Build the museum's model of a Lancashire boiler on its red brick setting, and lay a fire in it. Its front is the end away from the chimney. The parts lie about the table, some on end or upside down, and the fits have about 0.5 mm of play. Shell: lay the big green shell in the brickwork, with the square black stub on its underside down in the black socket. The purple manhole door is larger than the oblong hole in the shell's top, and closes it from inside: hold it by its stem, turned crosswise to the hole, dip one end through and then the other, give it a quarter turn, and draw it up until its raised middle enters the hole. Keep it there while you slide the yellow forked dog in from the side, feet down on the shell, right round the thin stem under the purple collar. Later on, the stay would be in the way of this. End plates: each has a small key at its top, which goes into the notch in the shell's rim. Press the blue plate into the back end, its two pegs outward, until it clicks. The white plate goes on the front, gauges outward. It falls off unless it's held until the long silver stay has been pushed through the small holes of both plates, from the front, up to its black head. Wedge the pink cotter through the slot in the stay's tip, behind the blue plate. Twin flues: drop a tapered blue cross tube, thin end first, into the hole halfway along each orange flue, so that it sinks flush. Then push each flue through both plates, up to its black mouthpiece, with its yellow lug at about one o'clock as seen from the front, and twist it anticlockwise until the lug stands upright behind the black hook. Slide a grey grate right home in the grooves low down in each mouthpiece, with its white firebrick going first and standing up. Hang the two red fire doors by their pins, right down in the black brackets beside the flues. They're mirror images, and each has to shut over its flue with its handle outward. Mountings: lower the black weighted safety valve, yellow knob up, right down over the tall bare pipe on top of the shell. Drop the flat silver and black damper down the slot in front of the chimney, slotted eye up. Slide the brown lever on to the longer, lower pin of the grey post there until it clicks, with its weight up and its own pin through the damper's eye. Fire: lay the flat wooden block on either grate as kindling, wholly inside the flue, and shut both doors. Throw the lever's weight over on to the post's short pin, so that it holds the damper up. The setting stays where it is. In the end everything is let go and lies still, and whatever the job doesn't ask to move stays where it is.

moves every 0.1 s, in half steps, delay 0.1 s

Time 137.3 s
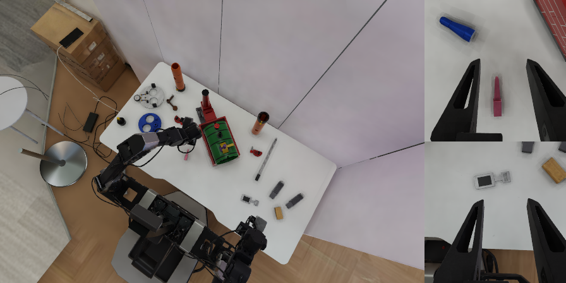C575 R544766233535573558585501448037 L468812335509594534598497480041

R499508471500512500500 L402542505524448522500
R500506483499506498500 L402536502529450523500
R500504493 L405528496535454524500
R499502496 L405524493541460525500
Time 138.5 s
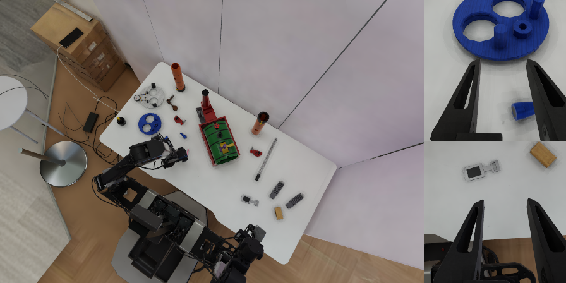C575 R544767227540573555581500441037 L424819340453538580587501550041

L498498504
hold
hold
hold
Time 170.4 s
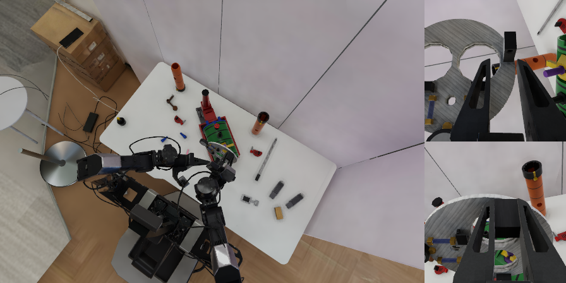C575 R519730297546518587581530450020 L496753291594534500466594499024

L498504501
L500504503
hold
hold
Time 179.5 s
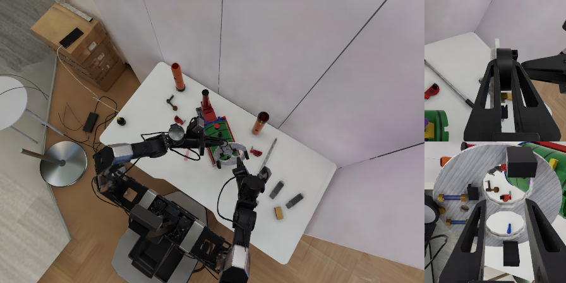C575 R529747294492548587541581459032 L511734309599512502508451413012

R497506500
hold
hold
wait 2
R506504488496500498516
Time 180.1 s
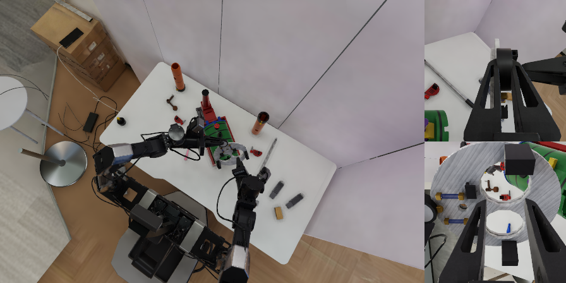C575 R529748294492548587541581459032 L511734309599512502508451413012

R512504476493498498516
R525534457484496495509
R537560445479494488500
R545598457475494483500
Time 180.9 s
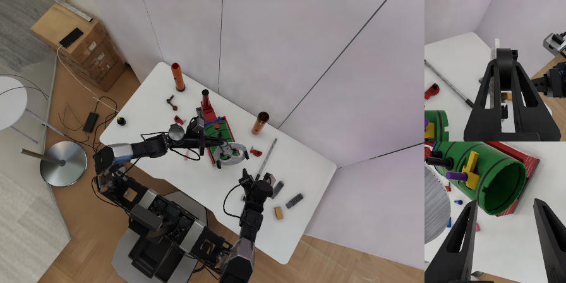C575 R541773285498566575561561449047 L511734309599512502508451413012

R541618495488492467500
R538616487488492467500
R533616481486492468500
R530612470485492466500
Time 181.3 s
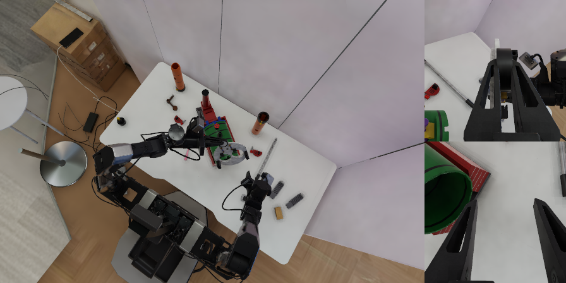C575 R549794284511569571576540449047 L511734309599512502508451413012

R527610463484492465500
R522602456483492467500
R520596456481492471500
R512570469486494481500
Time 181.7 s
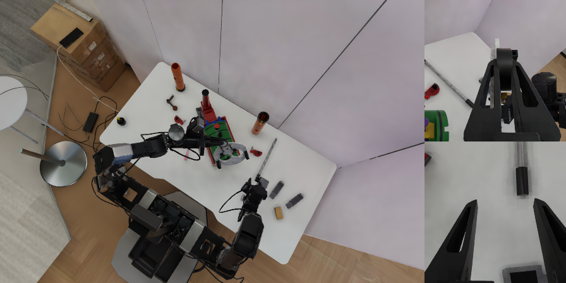C575 R554813278525571566586514452047 L511734309599512502508451413012

R507548482490496490500
R505520496496498495500
R506504505500500497500
R505498504
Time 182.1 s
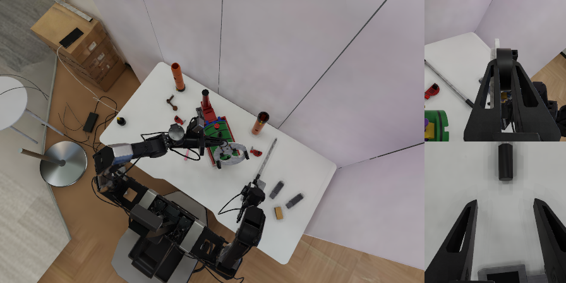C575 R556821275528573563588506453047 L511734309599512502508451413012

R504498502
R504498502
hold
R504498502
R504498502
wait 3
R507508512500500500489
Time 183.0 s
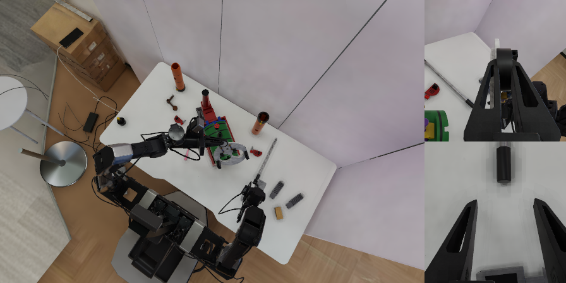C575 R556821276529572563588505453047 L511734309599512502508451413012

R513516525500500500489
R515528531500500500493
R514534529
R509532523
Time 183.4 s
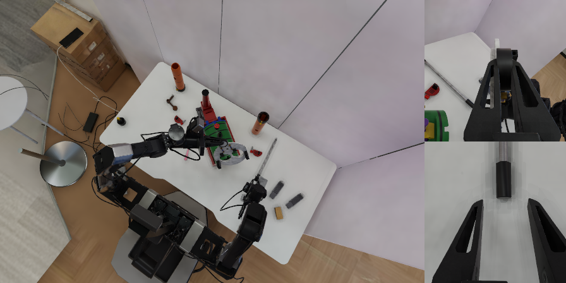C575 R559824280529572563588505453038 L511734309599512502508451413012

R509526518
R506520515
R506518515
R504514509
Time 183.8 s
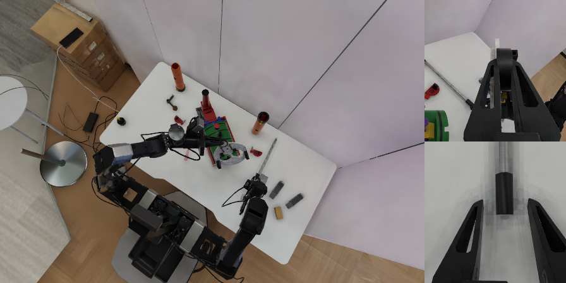C575 R560828284529572563588505453038 L511734309599512502508451413012

R502510506
R501504504
hold
hold
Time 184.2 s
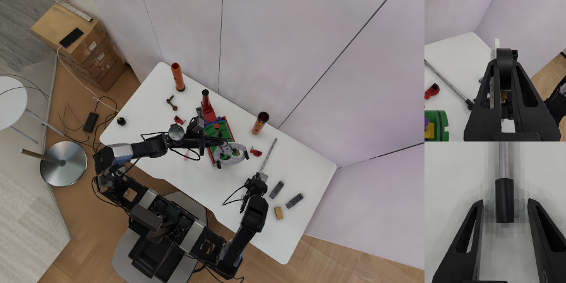C575 R561829285529572563588505453038 L511734309599512502508451413012

hold
hold
hold
R499502498500500500463
R499502498500500500463
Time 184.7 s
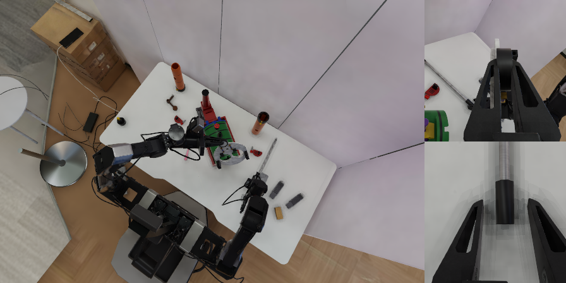C575 R561829285529572563588505453031 L511734309599512502508451413012

R499502498498500501477
R499500498498500501487
R499500498500500500487
R499502498500500500487
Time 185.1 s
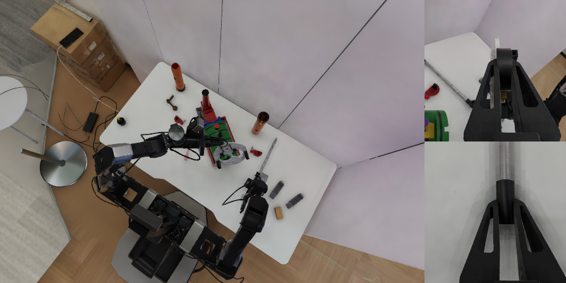C575 R561829285529572563588505453014 L511734309599512502508451413012

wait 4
R500488500 L508518497504498505490
R501474502 L518534494506496508490
R502466503 L533570483507494517490
R503460508 L546600471511492524490
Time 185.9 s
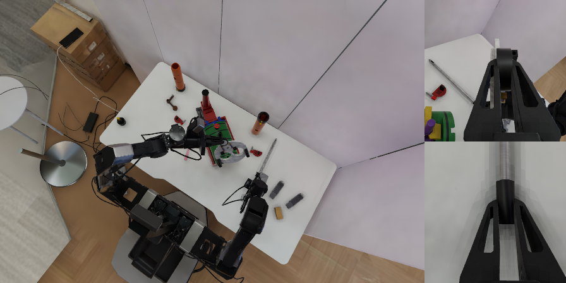C575 R560828284529573562588505453014 L512737310599514507512454412012

R504456509 L549622462515492531490
R504452509506500498490 L547628456518494531490
R503454508506500498490 L538630454522494533490
R504456505 L530632453525496534490
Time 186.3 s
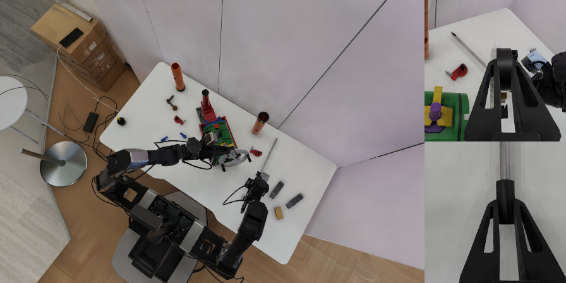C575 R560822284529573562588505453014 L520758305594531517527469409012

R504472505 L516632458526498535490
R504484505502500499490 L507634465529498536490
R504492505 L497604482521498529490
R502492506 L494574492513500521490
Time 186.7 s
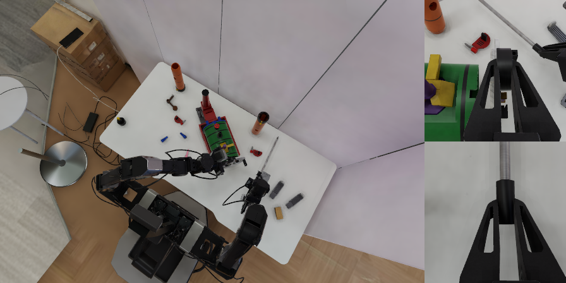C575 R560818284529573562588505453014 L523781300585546528534494406012

R502492506 L492536503507500510490
R502492506 L494514505
R504492505 L495506504
R502494503 L497506502
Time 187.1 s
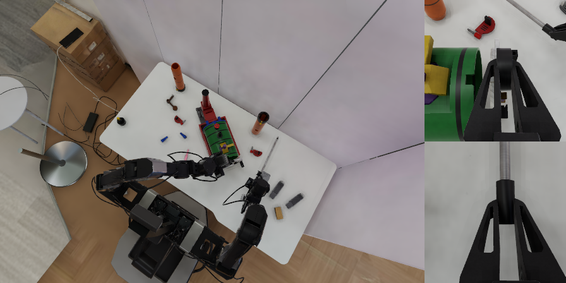C575 R561818284529573562588505453014 L522787299582549529534500406012

L497504500
L497504500
L497504500
hold
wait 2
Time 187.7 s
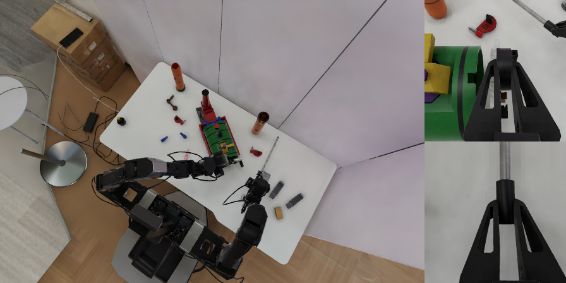C575 R561817285529572563588505453014 L522788299582549530534500406012

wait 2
L500498503
L498496507
L496498508
L496500508
L498502504
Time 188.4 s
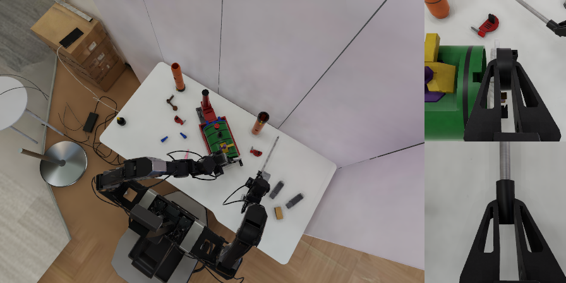C575 R561817285529572563588505453014 L521787300581550530534501406012

hold
hold
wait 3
L499500506
L499500508
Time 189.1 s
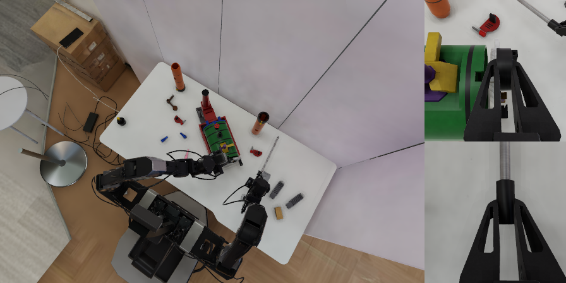C575 R561817285529572563588505453014 L521787301582550529534501406012

L497500512
L497500512
L496500511
L496498511
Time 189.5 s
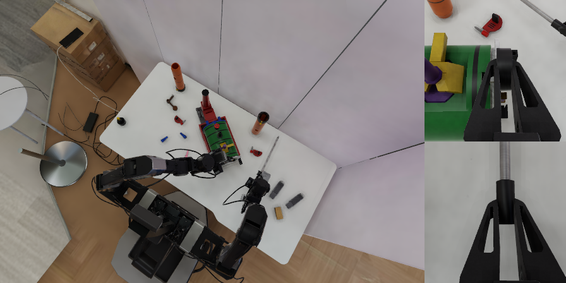C575 R561817285529572563588505453014 L521788303582550529533500406012

L496500508
L498500507
L499500506
L499500506
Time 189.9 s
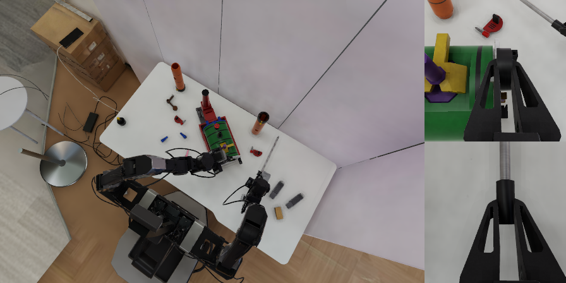C575 R561817285529572563588505453014 L520787303582549529533500406012

L498502504
L498504504
L498502504
L498500504
L498502504
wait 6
L498502501503498500490
L498502507
L497502512504496502490
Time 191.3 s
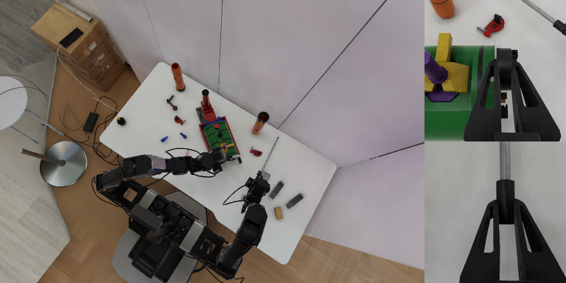C575 R561817285529572563588505453014 L520787304582549529534501406012

L497502512
L498502511
L498502511
L497502510
L497502510
L497500510
L497500510
L497500510
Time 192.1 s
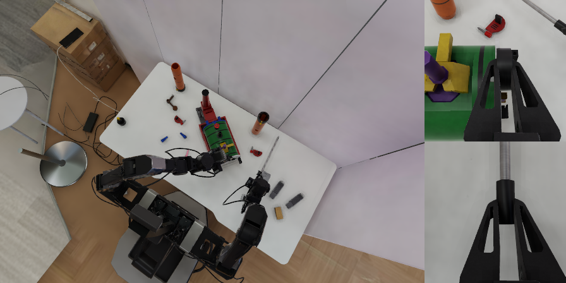C575 R561817285529572563588505453014 L520787304582549530534501406012

R508500487496496501490 L497502510
R517498473492492503490 L497502510
R530492450491488504490 L497502510
R537488435489484506490 L497500510
R534486425488484507490 L497500510
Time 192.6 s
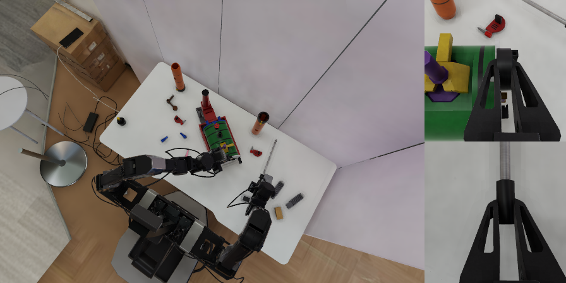C575 R564817278522577560592504461014 L520787304582549530534501406012

R530486423489484508490 L497500510
R523482423493484510490 L497502510
R519478419494484509490 L497502510
R510472408498480511490 L497502510
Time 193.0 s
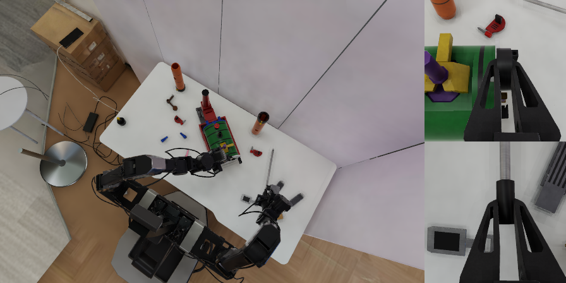C575 R568815263509582556596507475014 L520787304582549530534501406012

R501466400499478513490 L497500510
R482456401506476511490 L497500510
R465448409512472509490 L497500510
R437450432520464500490 L497502510
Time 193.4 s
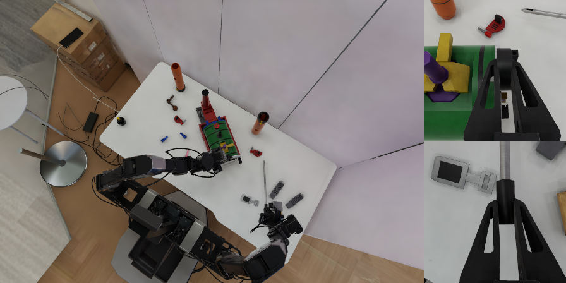C575 R565808244491582557599514496014 L520787304582549530534501406012

R420456455524460492490 L497502510
R404470488522460486490 L497500510
R402484508519462486490 L497500510
R431492521513474491490 L497500510
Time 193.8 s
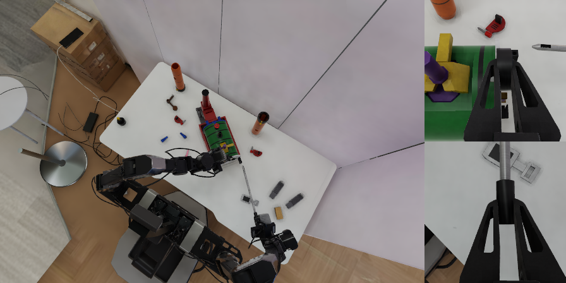C575 R550801238480574565597505525014 L520787304582549530534501406012

R460498520505488496490 L497502510
R486500515 L497502510
R492502509 L497500510
R495502504 L497500510
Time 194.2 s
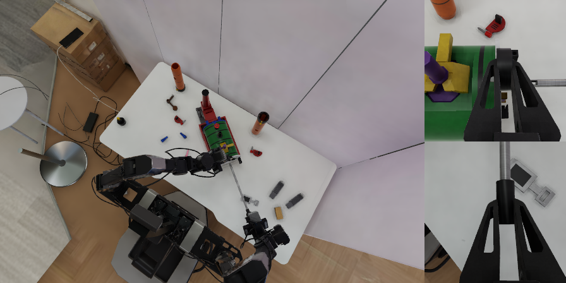C575 R543800241477572566594500533014 L520787304582549530534501406012

L497500510
L497502510
L497502510
L497500510
L497500510
L497502510
L497502510
R498498504502500503490 L497500510
R496496508504500505490 L497500510
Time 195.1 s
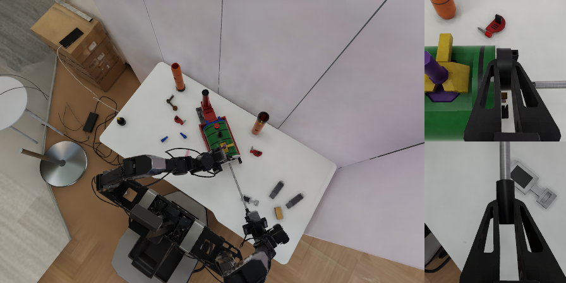C575 R543800241476571566594500534014 L520787304582549530534501406012

R498496507 L497500510
L497502510
L497502510
L497500510
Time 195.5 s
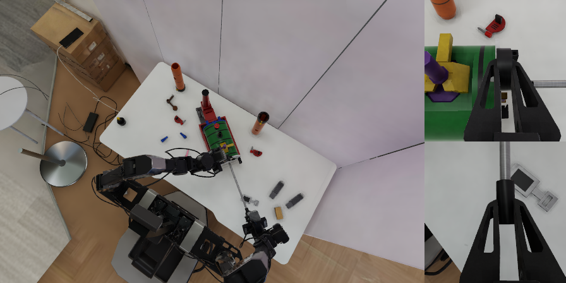C575 R542799242475570567594501534014 L520787304582549530534501406012

L497500510
L497500510
L497502510
L497502510
R500500503499500498490 L497500510
R499500508496502498490 L497500510
R499500506 L497500510
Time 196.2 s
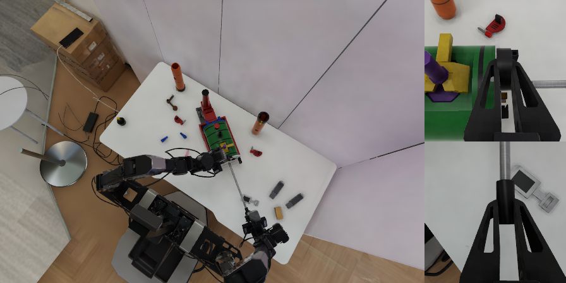C575 R542800243475571566594502533014 L520787304582549530534501406012

L497502510
L497502510
L497502510
L497500510
L497500510
L497500510
L497502510
R500502503 L497502510
R500504503504498502490 L497500510
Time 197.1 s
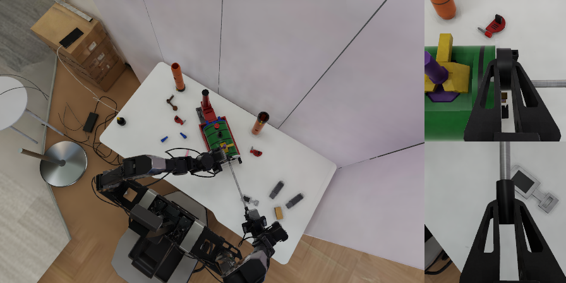C575 R542799243476571566594501533014 L520787304582549530534501406012

L497500510
R499504498 L497502510
L497502510
L497500510
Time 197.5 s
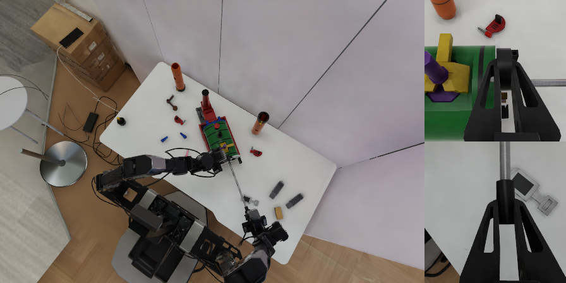C575 R542800244475570567594501533014 L520787304582549530534501406012

L497500510
L497500510
L497500510
L497502510
R498500504 L497502510
R496500505500500503490 L497502510
R496500508 L497500510
R496500508 L497500510
R497500510 L497500510
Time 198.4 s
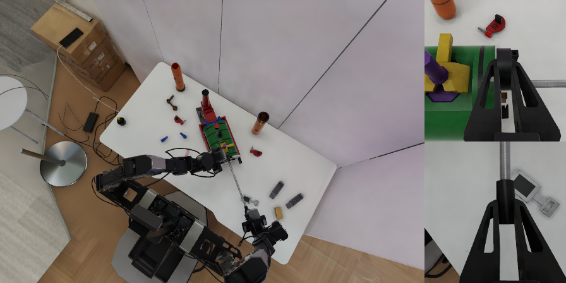C575 R542800244475570567594502534014 L520787304582549530534501406012

R499500508 L497502510
R496502511 L497502510
R495502514 L497500510
R496500511 L497500510
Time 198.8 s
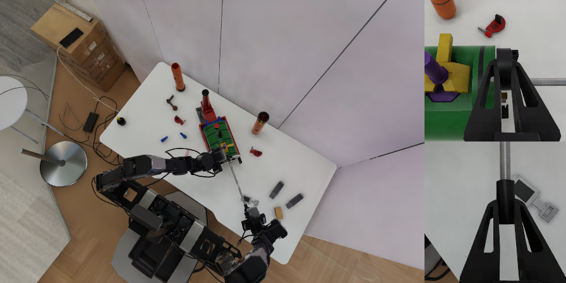C575 R541800246474569567594502533014 L520787304582549530534501406012

R496500511 L497502510
R497500512 L497502510
R497500510 L497500510
R499500506 L497500510
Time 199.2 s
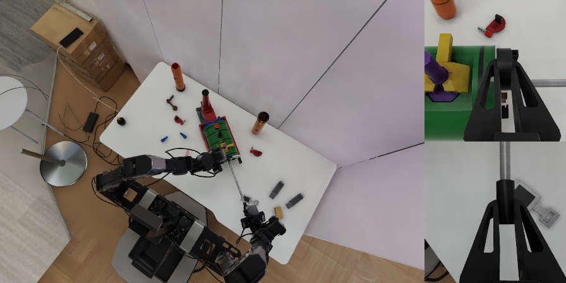C575 R540800248474570567594502534014 L520787304582549530534501406012

L497502510
L497502510
L497500510
L497500510
L497500510
L497502510
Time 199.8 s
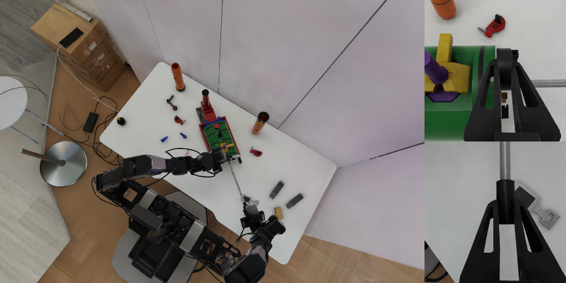C575 R540800249474570567594502534014 L520787304582549530534502406012

L497502510
R496500511499500498508 L497500510
R493500520 L497500510
R491500524 L497502510
R489500526 L497502510
R486500535 L497500510
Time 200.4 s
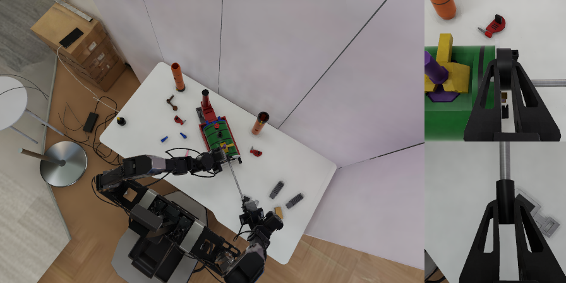C575 R539800253475570567594502533015 L520787304582549530534502406012

R485500543 L497500510
R483500547 L497502510
R482500550 L497502510
R482500550 L497502510
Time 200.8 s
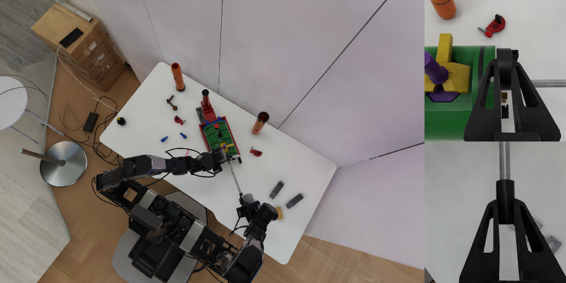C575 R536800261475570567594503533015 L520787304582549530534502406012

R482498550 L497500510
R482498550 L497500510
R482498550 L497500510
R482498550 L497502510
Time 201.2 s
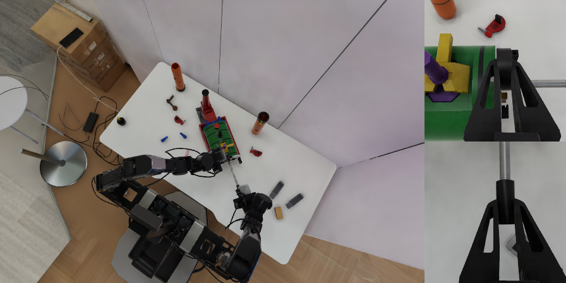C575 R533800270475570566594503533015 L520787304582549530534502406012

R483498547 L497500510
R489498533 L497500510
R492498526 L497500510
R492498526 L497502510
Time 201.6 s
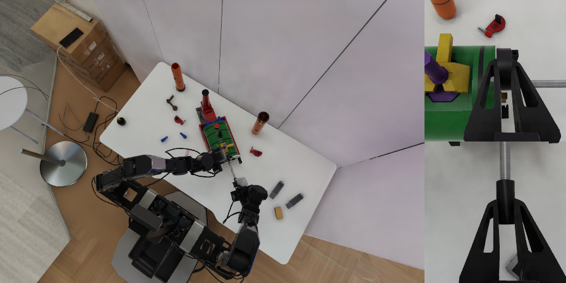C575 R530800277475570566594502534015 L520787304582549530534502406012

R491496529 L497502510
R493498525 L497502510
R496498515 L497502510
R497498512 L497500510
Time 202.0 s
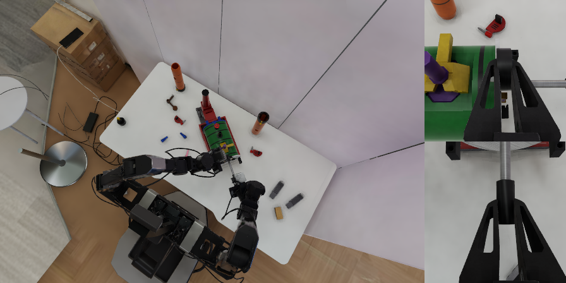C575 R528800281474570566594502534015 L520787304582549530534502406012

R497498512 L497500510
R497498512 L497500510
R497498512 L497502510
R495498514 L497502510
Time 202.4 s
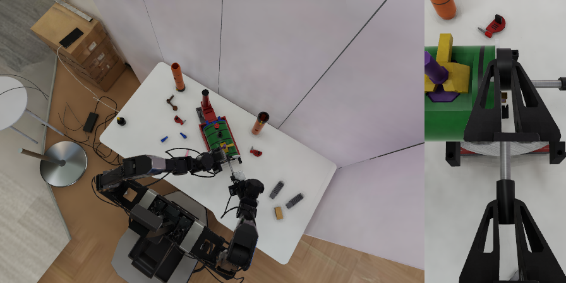C575 R528800283474570566594502534015 L520787304582549530534502406012

R497498512 L497500510
R498500507 L497500510
L497500510
L497502510
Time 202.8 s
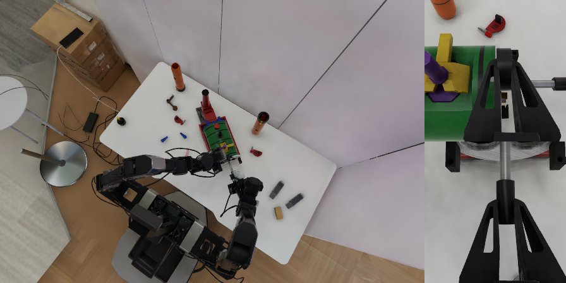C575 R527800285475570567594502534015 L520787304582549530534502406012

L497502510
L497500510
L497500510
L497500510
L497502510
R500498503 L497502510
R501496504 L497500510
R499496506 L497500510
R500496503 L497502510
R500498503 L497502510
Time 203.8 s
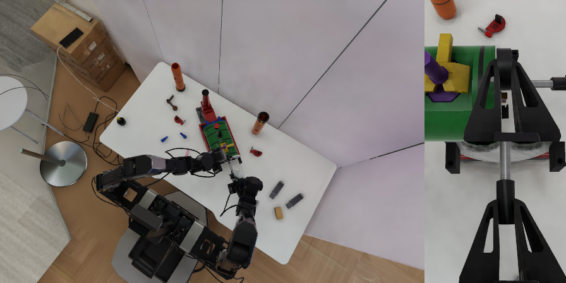C575 R527800285475570567594502534015 L520787304582549530534502406012

L497500510
L497500510
L497500510
L497502510
L497502510
L497500510
L497500510
R500498503 L497502510
R498496504 L497502510
R498496504 L497500510
R500498503 L497500510
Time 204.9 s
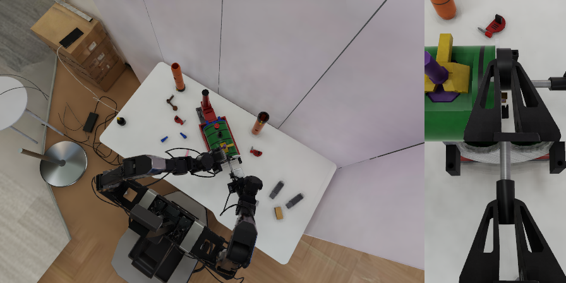C575 R527800286475570566594502534015 L520787304582549530534502406012

L497502510
L497502510
L497502510
L497500510
L497500510
L497500510
L497500510
L497502510
R500498503 L497502510
R499496506 L497502510
R499496506 L497500510
R498498504 L497500510
